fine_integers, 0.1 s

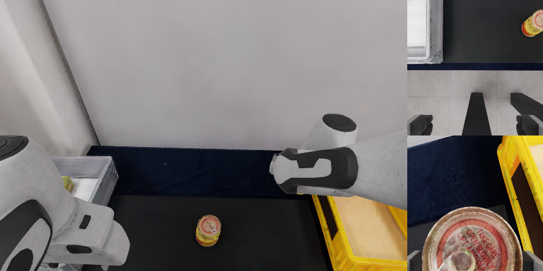R 641 -258 170, 20 2 -98, -24 -97 -7, 73. L 331 251 308, 0 1 -100, 0 -100 -1, 78. Camera 149 10 762, 77 4 -64, 4 -100 -1
64054,-25846,16992,-30562,3864,-2987,7280,33066,25140,30831,-31277,17,-25,7779

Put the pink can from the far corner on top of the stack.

60858,-21762,17059,-30912,2083,-3261,6874,33067,25139,30831,-31277,18,-26,7779
